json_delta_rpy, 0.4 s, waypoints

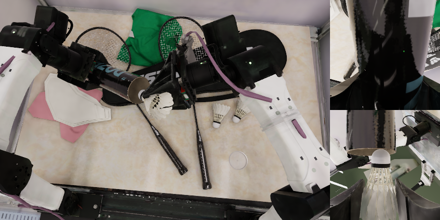R 294 46 319, -24 90 -37, -33 -43 -84, 44. L 398 227 179, 21 -23 -95, 92 -29 27, 62. Camera 149 3 776, 25 3 -97, 10 -99 -1

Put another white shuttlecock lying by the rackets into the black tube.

{"right": {"position": {"x": 12.5, "y": 15.7, "z": -17.4}, "rotation": {"roll": -0.7, "pitch": 1.2, "yaw": -0.5}, "grip": 0.45}, "left": {"position": {"x": -0.1, "y": 0.0, "z": 0.1}, "grip": 0.23}}
